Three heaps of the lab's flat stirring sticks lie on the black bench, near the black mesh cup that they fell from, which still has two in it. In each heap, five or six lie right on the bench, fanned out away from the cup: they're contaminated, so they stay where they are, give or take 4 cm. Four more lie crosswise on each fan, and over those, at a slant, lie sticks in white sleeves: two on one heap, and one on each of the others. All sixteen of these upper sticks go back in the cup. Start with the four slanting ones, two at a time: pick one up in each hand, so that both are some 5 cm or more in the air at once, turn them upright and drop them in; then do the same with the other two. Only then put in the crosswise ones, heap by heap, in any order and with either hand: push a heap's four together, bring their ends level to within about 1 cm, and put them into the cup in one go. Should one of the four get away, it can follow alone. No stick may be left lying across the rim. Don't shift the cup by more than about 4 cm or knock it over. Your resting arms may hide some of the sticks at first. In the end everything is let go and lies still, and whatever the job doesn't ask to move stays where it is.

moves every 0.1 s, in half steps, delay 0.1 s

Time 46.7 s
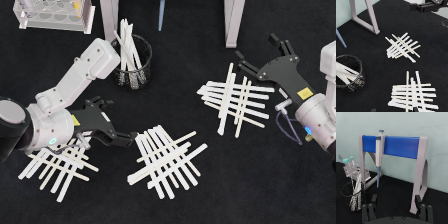C568 R543664351448512585585507551071e619624235 L483685319555576534558494419071e384625248

R550496500502512498500 L528514470492506521500
R564496499504516498500 L525526464486506529500
R546498498504512498500 L526514474491506517500
R542500499502512498500 L520516478491504519500e538482545
R548496500502514500500 L516526475488504527500e550474556
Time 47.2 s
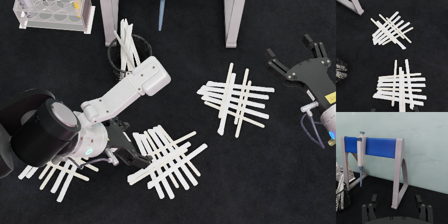C568 R557663351459510590591503541071e622621230 L489690311540589523556496417071e394628258

R542498501502510500500 L519516485494506521500
R530498500502508498500 L513514491493504519500
R532498502502510498500 L509520489490504521500e545468541
R530498500502510500500e503506486 L513516489491504517500e543456541
R524500500502508500500e501506488 L504510500497502514500
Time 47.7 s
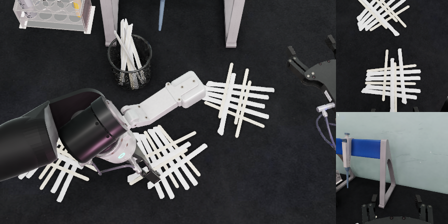C568 R566662352468509594595501532071e623620228 L493696305523597511554497416071e404623269

R514502499 L502506502499502508500
R512500499 L502508500498502506500e519468517
R514500501500504500500 L502510498497500508500e523460518
R516500501 L500508502499502510500
R514500501500504500500 L502510502499502508500
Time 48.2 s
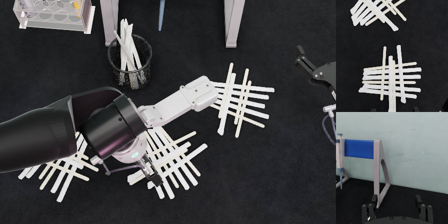C568 R570663352472509595596501529071e623620226 L494698304515599508553499415071e411615274

R516500501502504498500 L502512498497502508500e527468514
R512498499 L500508500498500506500e525458514
R508500499 L498500506
L498500504
hold
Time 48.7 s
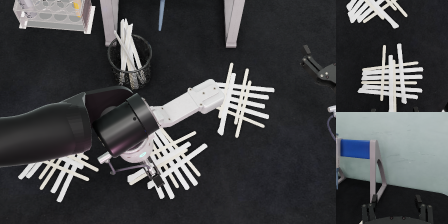C568 R573662352473509596596500527071e624620225 L494700304510599506552500415071e416610277

hold
L509506507498500502500
L515512511
L525520514496500504500
L529526518494500506500e566478519
L529528518496500506500e572470519
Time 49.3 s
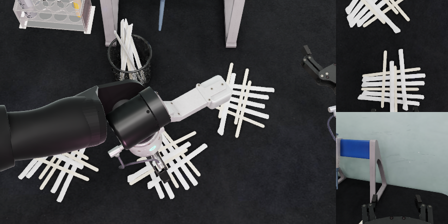C568 R573662352474509596596500527071e624620225 L498703306508600504553499415071e422611278

L520522525501500510500
L517524515497498508500
L515528507494498506500
L508528501494500506500e546488504
L506526500e544478503
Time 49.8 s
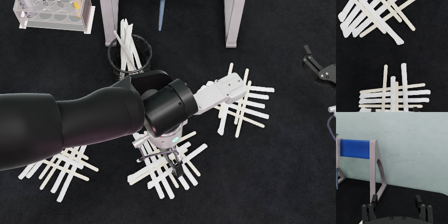C568 R573662352474508596596500527071e624620225 L502709310502600501553500415071e435609281

L499514508
L498512504
L500510502
L500510498e516486501
L500504498500500502486e518480501
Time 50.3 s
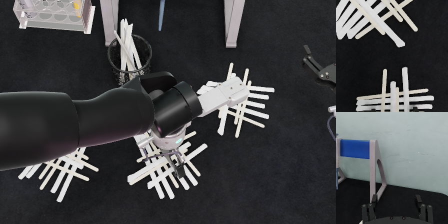C568 R573662352474508596596500527071e624620225 L503713310501600500553499415071e441607282

L498498502500500502486
L500498502500500500477
L498498502500500500484
L498500498500500500471e510484499
L498500498500500500478e510484499
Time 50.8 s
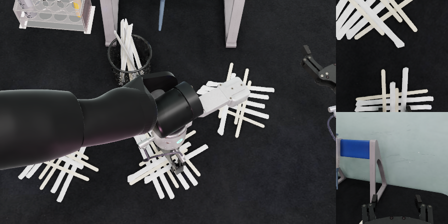C568 R573662352474508596596500527071e624620225 L503713311501600500553500415041e443604282

L498500498500500502487
L502502498
L502500498500500500510
L500500498500500500510
L494490494500500500506
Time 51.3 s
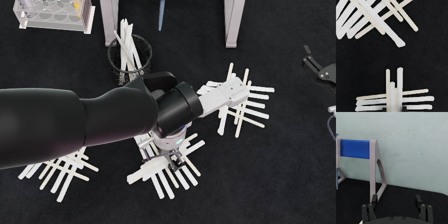C568 R573662352474508596596500527071e624620225 L503713311500600500553500415033e443602282

L487482491
L463488483
L444498472
L452502474
L454500473500500500472
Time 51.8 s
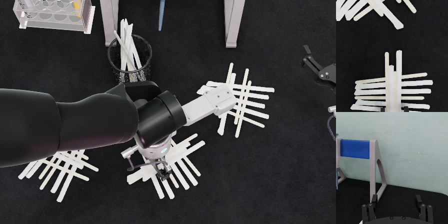C568 R573662352474508596596500527071e624620225 L496712305500600500553500415037e436599281

L448498470500500500472
L450500476500498502483
L463502483
L469504482
L469504484
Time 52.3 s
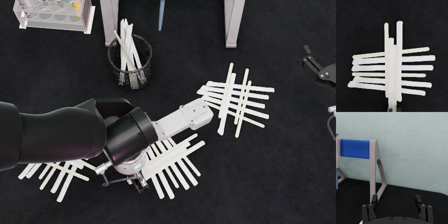C568 R573662352474508596596500527071e624620225 L486712299500600500553500415007e427597279

L475502490
L479502494e471510494
L484502495e473512494
L487504489
L492502495
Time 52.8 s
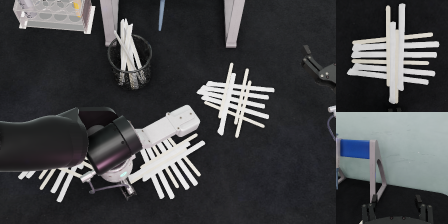C568 R573662352474508596596500527071e624620225 L480713296500600500553500415007e421598278

L496506500
L498512500
L498514500
L498510500
L498504500e494508498
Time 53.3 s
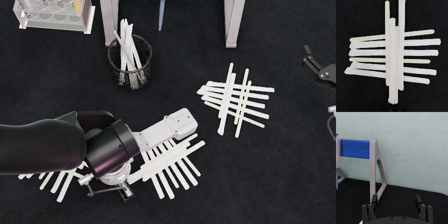C568 R573662352474508596596500527071e624620225 L480714295500600500553500415007e420599278

hold
L498504500
L498504500
L498504500
L498504500
L498504500
L498500502
L500496502
L517496513
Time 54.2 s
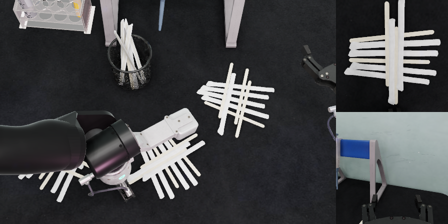C568 R573662352474508596596500527071e624620225 L480714295500600500553500415006e420600278

L534496523
L540498525
L536502521
L529502518
L525502514
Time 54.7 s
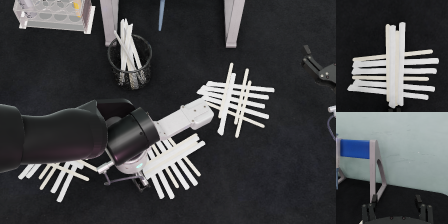C568 R573662352474508596596500527071e624620225 L487714301500600500553500415006e427600280

L513494507
L502488500
L502472502500500500535e504468498
L504458506500500500535e504460496
L503470510502502500523
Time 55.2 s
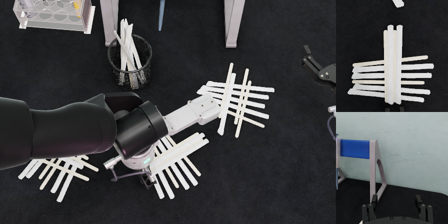C568 R573662352474508596596500527071e624620225 L490710301500600499554499416027e429599280

L500490504502500500506
hold
hold
hold
hold
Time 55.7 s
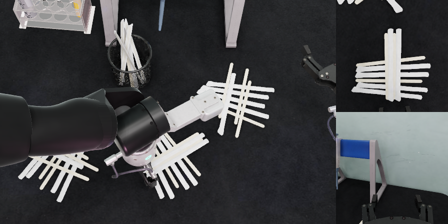C568 R573662352474508596596500527071e624620225 L490708302500600500553500415042e430596280

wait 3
L511500507
L521500514
L540502523
L550504526
L552504528
L548504526
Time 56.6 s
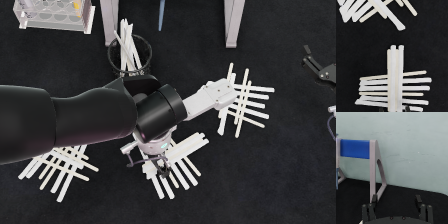C568 R573662352474508596596500527071e624620225 L498708308500600500554500416042e437598281

L544506525e550508502
L540506523e550508500
L534508523
L529508518
L519508507
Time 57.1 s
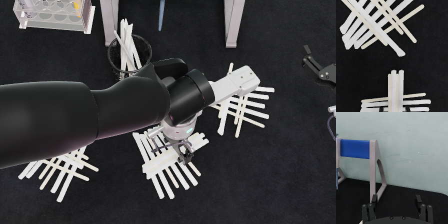C568 R573662352474508596596500527071e624620225 L507709314500600500554500416042e448601281

L519508507
L519510509
L516508505
L512508503
L512510503
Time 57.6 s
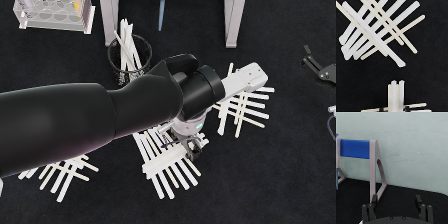C568 R573662352474508596596500527071e624620225 L511711317500600501554500416042e453604281

L512510501
L508512499
L504512500
L502512498
L504508498
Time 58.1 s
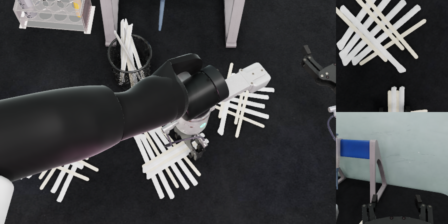C568 R573662352474508596596500527071e624620225 L513713318500600500554500416042e455606281

L504506498500500500488
L502506498500500500488
L502506496498500500492
L502504496
L502502498500500500490
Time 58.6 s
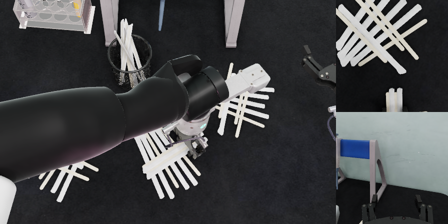C568 R573662352474508596596500527071e624620225 L513714317500600500554500416030e456607280

L502502498500500500490
L502502496500500500493
L502502498500500500493
L502502498500500500493
hold
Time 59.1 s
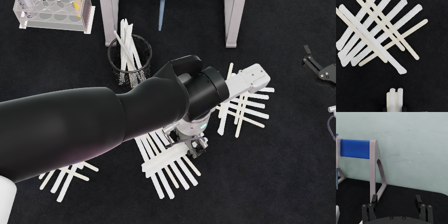C568 R573662352474508596596500527071e623620225 L513714318500600501554501416028e455606281

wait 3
R490502501500494494500 L500486498
R478504500499488488500 L500470498
R468510502500480480500 L493446509504498496490
R460516501500474474500 L487430519509494491490
R464522503500474474500 L482424525515492489490
R466522503500472474500 L480426526519490486490
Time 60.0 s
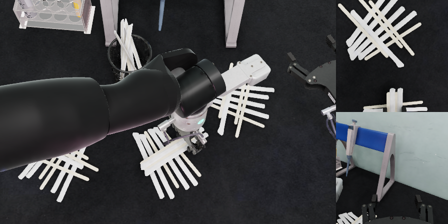C568 R565666351459514590589484543071e623620227 L512704318504600503556501417028e449600281

R470526502500472474500 L476430526519490485490
R472524504502474474500 L472434526517490485490
R472526504500474474500 L470438530517488487490
R472526504500474474500 L470440532519488486490
R476524504502474474500 L470442532519488485490e427488484
